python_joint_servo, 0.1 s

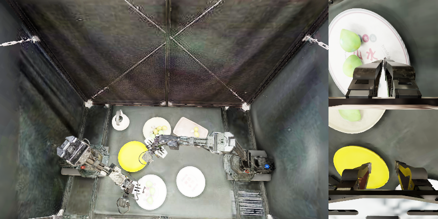R joints -8 32 -14 8 55 -65, 55 83 90, -9 29 -95, -61 -78 -18, 50. L joints -28 7 48 4 7 70, -172 143 17, -21 -41 -89, 17 88 -45, 0. Camera -233 1 1252, 45 1 -89, 3 -100 0
right.servo_j([-0.146, 0.555, -0.246, 0.147, 0.967, -1.134])
right.gripper.move(0.050)
left.servo_j([-0.487, 0.125, 0.845, 0.074, 0.115, 1.215])
left.gripper.move(0.000)

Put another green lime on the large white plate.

right.servo_j([-0.160, 0.558, -0.254, 0.134, 0.969, -1.144])
right.gripper.move(0.051)
left.servo_j([-0.488, 0.135, 0.850, 0.075, 0.131, 1.216])
